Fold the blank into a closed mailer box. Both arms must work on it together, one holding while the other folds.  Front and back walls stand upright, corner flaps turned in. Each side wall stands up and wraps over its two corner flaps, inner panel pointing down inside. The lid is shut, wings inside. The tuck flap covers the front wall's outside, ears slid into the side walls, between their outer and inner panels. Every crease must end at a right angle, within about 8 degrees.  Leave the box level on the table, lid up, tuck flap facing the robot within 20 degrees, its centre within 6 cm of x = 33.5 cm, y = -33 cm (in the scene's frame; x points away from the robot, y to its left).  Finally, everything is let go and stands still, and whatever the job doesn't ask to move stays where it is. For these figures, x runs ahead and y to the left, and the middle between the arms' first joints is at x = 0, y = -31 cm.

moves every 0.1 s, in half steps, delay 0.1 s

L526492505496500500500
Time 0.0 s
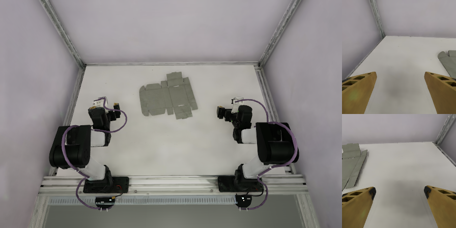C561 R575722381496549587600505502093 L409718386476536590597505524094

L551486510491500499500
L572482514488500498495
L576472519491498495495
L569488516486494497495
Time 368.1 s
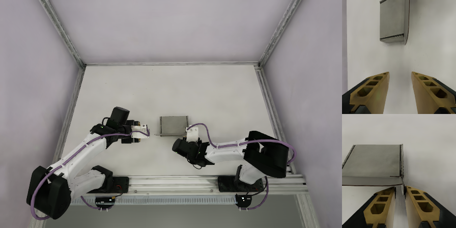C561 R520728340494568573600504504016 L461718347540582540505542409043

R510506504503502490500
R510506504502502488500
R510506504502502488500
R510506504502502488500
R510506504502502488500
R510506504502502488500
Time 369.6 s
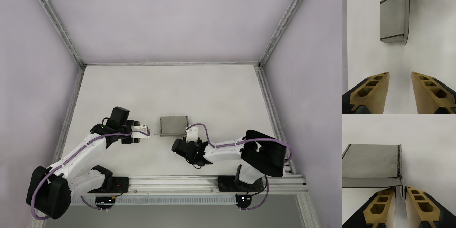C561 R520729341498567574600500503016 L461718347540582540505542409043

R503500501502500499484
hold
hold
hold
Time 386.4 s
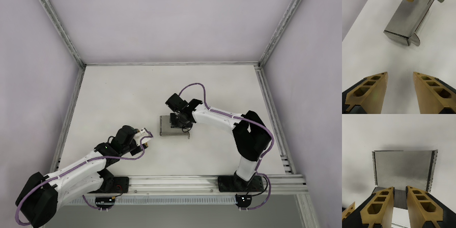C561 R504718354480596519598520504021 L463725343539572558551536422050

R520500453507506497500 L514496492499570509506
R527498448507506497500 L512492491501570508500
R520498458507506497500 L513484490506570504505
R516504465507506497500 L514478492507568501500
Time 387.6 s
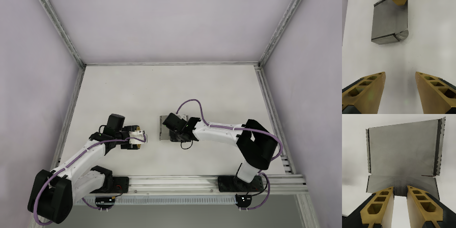C561 R504724342482594530598518503021 L460725343550578538507541409058

R521528487506504493500 L518484497504512488500
R523530489503504492500 L518484497502512488500
R523530489503504490500 L518484497502512488500
R523532489501504491500 L520484496502512488500
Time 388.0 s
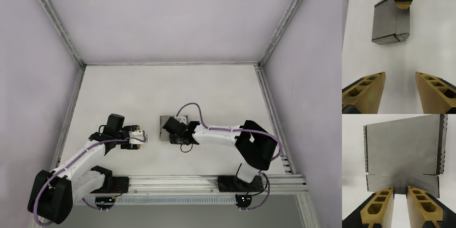C561 R503726341481592533598519502021 L460724343550578539507541409058

R523526487498502490500 L520484496502512488500
R522520485496500491500 L519484499502510488500
R522514485496500491500 L519484499502510488500
R522514485496500491500 L519484499502510488500
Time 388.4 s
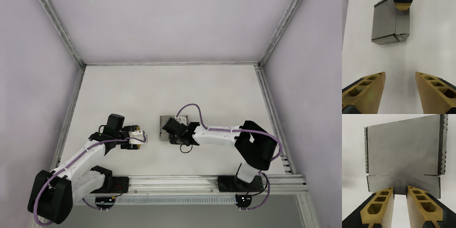C561 R503726341481592535598520502021 L460725343550578539506541409058

R522514485496500491500 L518484497502510488500
R522514485496500491500 L519484499502510488500
R522514485496500491500 L517486500503510490500
R523514487496500491500 L517486500503510490500
R522512489497500493500 L515486500503510490500
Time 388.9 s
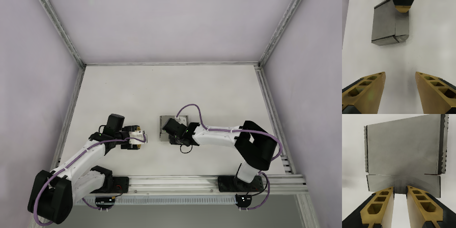C561 R503727341481592534598519502021 L461724343551577538506541409058

R518508491497500493500 L515486500503508490500
R514506492498500494500 L515486500503508492500
R513504495 L515488500503508492500
R513504495 L515486500503508492500
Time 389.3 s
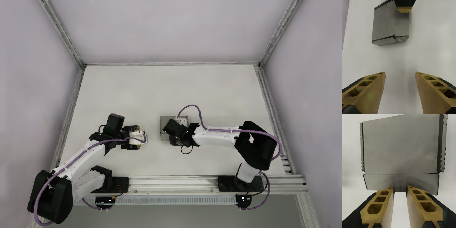C561 R504728340482592534598518502021 L461724343552577538506541409058

R515504494 L515488500503508492500
R513504495 L515486500503508492500
R513504495 L515488500503508492500
R513504495 L515486500503508492500
R513504495 L515486500503508492500
R513504495 L515486500503508492500
R513504495 L515488500503508492500
R511502496 L515486500503508492500
R507500497 L513488501503508492500
R504498499 L513488501503506492500
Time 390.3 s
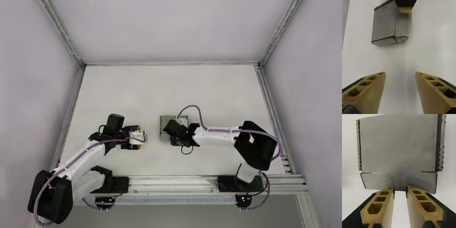C561 R505728340484593534599517502021 L461724342552577537506541409058

L512488502503506492500
L512488502504506494500
L512488502504506494500
L512488502504506494500
L512488502504506494500
L512488502504506494500
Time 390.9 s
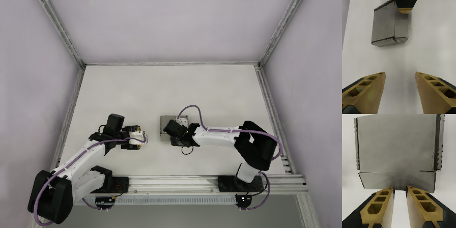C561 R505728339484593533599516502021 L462724342553576537505540409058

L510490503504504494500
L508490503502504495500
L507492506
L505492507
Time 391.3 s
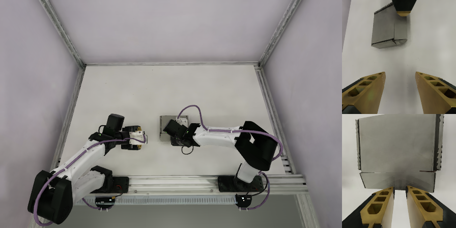C561 R505728339484593534599516502021 L463723342555576536504540409058

L502494506
L502496506
L500496506
L500496506
L500496506
L500498506
L500498506
L500498504
L500498504
L500498504
R503514501501502497500 L500498504
R504524500 L500498504
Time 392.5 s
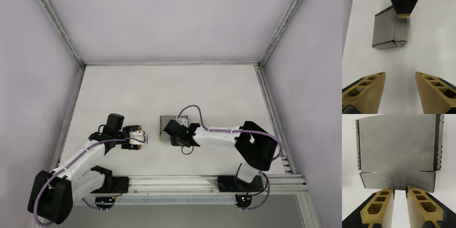C561 R506728339484593534599516502021 L463723342556575536504541409058

R504526500502502495500 L500498504
R499524503 L501498504
R490522508507502501500
R489524511507502501500
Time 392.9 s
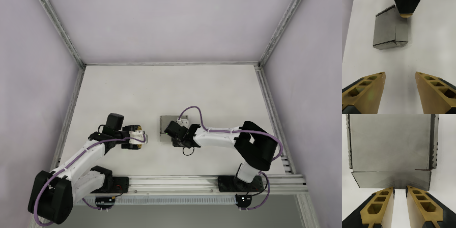C561 R508730339487593534599514502021 L463722342556575536504541409058

R487528511507500501500
R484526515508500503500
R484528515508500503500
R485520512506500504500
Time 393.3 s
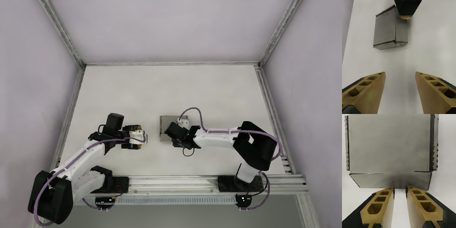C561 R508731340487592537599514502021 L463722342556575536504541409058

R483510511504502505500
R482508509
R484508509
R484508509
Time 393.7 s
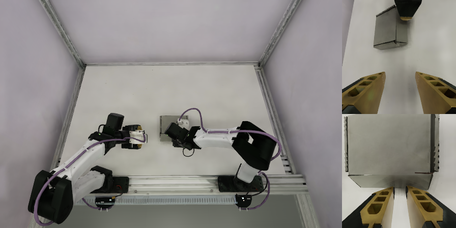C561 R508732340486591538599514501021 L463722343556574537504541409058

R484508509
R484508509
R484508509
R486508508
R487506505
R489500504
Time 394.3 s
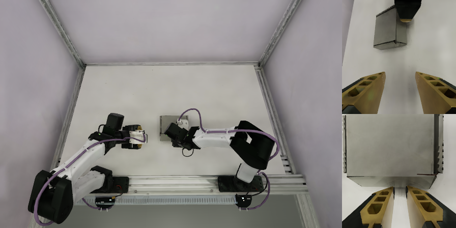C561 R507733341486591538599515501021 L463722343556574537504541409058

R491496504
R493494503
R493496503
R494496502
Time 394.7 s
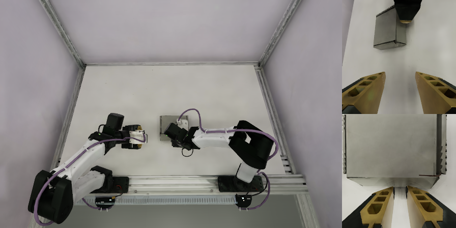C561 R506733341485591539599515501021 L463722343556574537504541409058

R494496502
R494496502
R494496502
R494496502
R494496502
R496496501
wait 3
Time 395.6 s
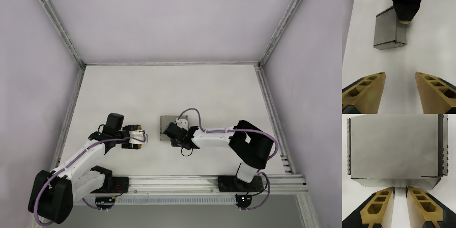C561 R506733341485591539599516501021 L463722343556574537504541409058

R503506503502500499500
R504512509504498499500
R506514515506500498500
R509516516507500497500
R511512517507502497500
R514512518506502498500
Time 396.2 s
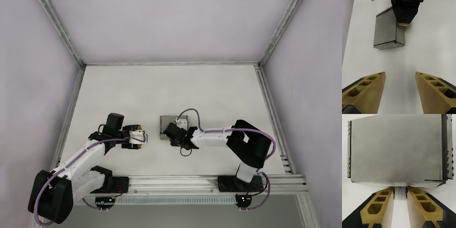C561 R505733343484590542599517501021 L463722343556574537504541409058

R515512516505500496500
R516514513505500496500
R517514517507500495500
R517514521507500495500
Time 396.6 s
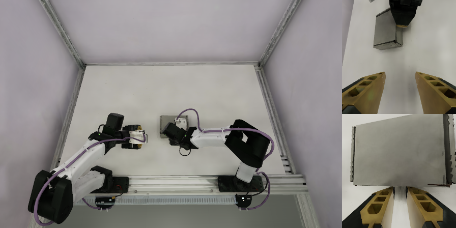C561 R504734344483588544598518501021 L463722343556574537504541409058

R520514518504500494500
R519512510502498495500
R516508502
R515508500
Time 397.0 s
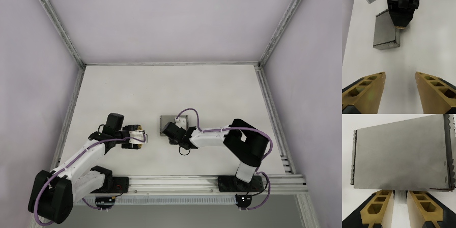C561 R503734346483587546598518501021 L463722343556574537504541409058

R517510500
R518510502
R518510502
R518510502
R517510500
R517510500
R517508500
R515508500
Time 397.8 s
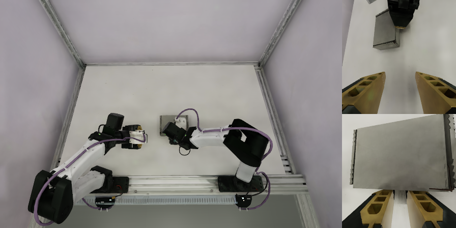C561 R503734346483587546598518502021 L463722343556574537504541409058

R515508500
R515508500
R515508500
R515508500
R513506501
R510502503
R505500502
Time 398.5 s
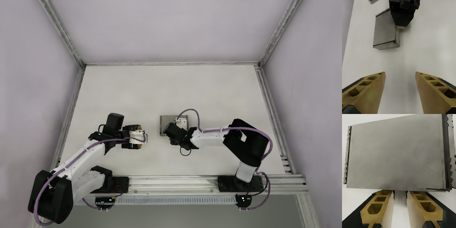C561 R505735346485587546599516502021 L463722343556574537504541409058

hold
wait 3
R505486481499500498500
R512474461497500497500
R513472452
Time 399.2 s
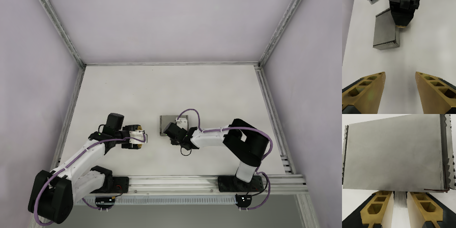C561 R506735346485588546599515502021 L463722343556574537504541409058

R510472449
R508480450
R510488451
R532482455493502503504
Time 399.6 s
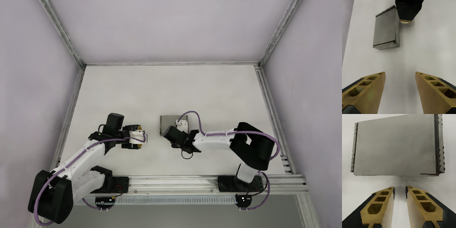C561 R506732340485587546599515504021 L463722343556574537504541409058

R550472463488500509500
R564462470490502513508
R563458475491500514506
R563462475492498512509
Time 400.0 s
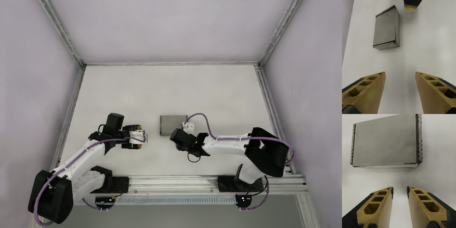C561 R513728337481587546598520502028 L463722343556574537504541409058

R566466472493496509506
R565466470492494507508
R565466470492494507505
R564470470490492506508
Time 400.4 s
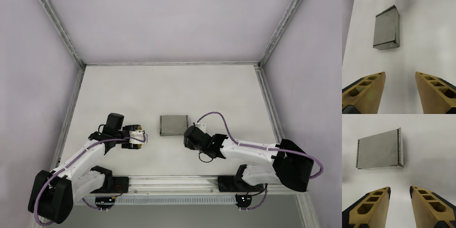C561 R523721336475584548596528501038 L463722343556574537504541409058

R558476468489492504506
R546486469488490503500
R546486464488490503506
R555482465489490504505
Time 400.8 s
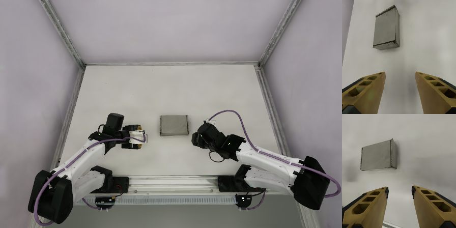C561 R532715335472583549595532500046 L463722343556574537504541409058

R541486473493492503500
R520496479494492500500
R500510478490490497500
R496512480490492497500
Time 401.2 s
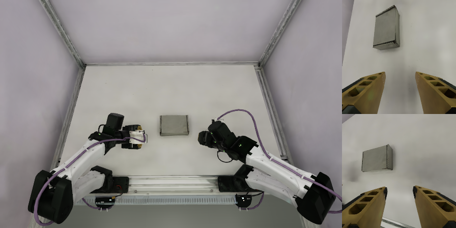C561 R539712335471581551594534499050 L463722343556574537504541409058

R494512481490492497500
R494510481491492499500
R497508482491494499500
R495508483491494499500
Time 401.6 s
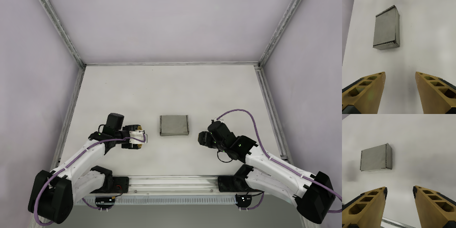C561 R539712335471582550594533500050 L463722343556574537504541409058

R495508483491494499500
R495508483492494501500
R495506483492494501500
R495506483492494501500
R495506483492494501500
R495506483492494501500
R494506481492492501500
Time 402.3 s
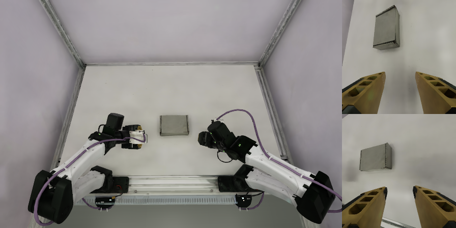C561 R539713335471582549594533500050 L463722343556574537504541409058

R496504484494494500500
R496502489496496501500
R496500491
R494500491
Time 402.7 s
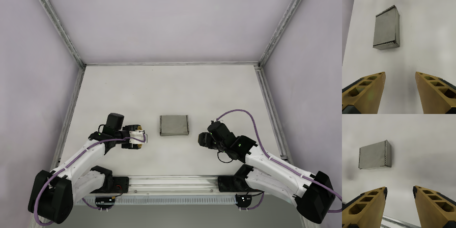C561 R539713334471583547594533500050 L463722343556574537504541409058

R494500491
R494500491
R494500491
R494500491
R497500493
R498498494
hold
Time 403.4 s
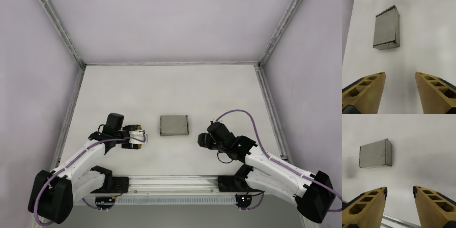C561 R539713333471583547594533501050 L463722343556574537504541409058

hold
hold
hold
hold
hold
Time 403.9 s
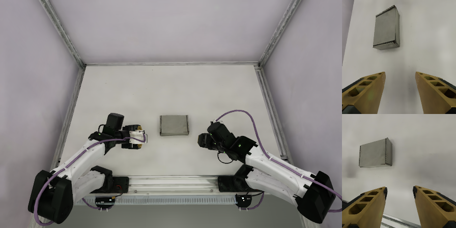C561 R539713332470584546594533501050 L463722343556574537504541409058

hold
hold
hold
hold
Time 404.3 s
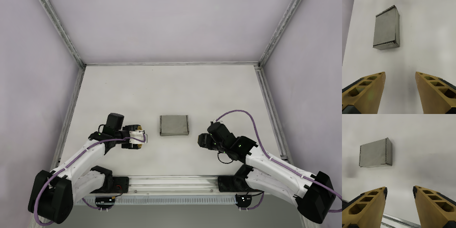C561 R539713332470583546594533501050 L463722343556574537504541409058

hold
hold
hold
hold
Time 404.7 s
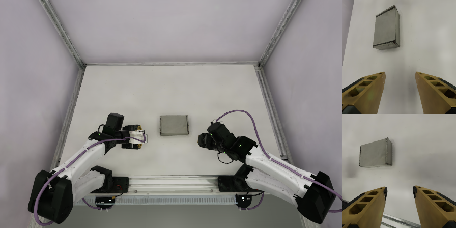C561 R539713332470583546594533501050 L463722343556574537504541409058

done
